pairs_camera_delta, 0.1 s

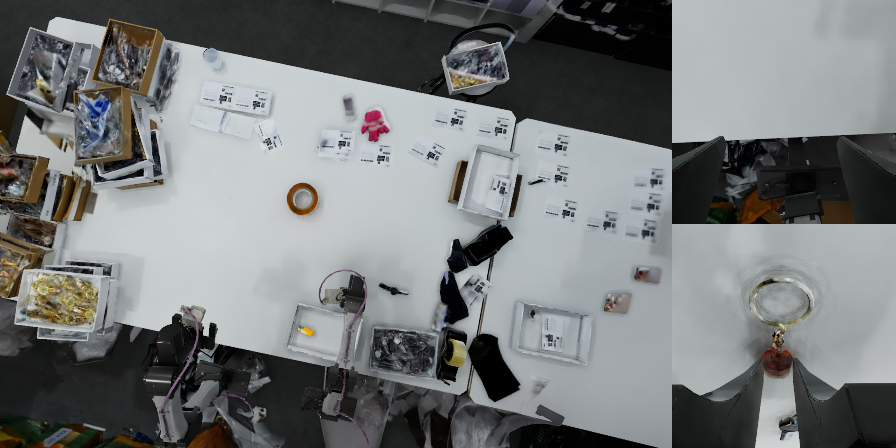R 101 298 1476, 2 5 100, 0 -100 5, 23. L -449 346 1180, 14 -41 90, 97 25 -3, 87. Camera 1503, 0 -5 -100

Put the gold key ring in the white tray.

R: position x=-19 y=+17 z=-41 rotation rx=+0.2 ry=-0.1 rz=+1.8 grip=-23 | L: position x=+0 y=+0 z=+0 rotation rx=+0.1 ry=+0.0 rz=+0.0
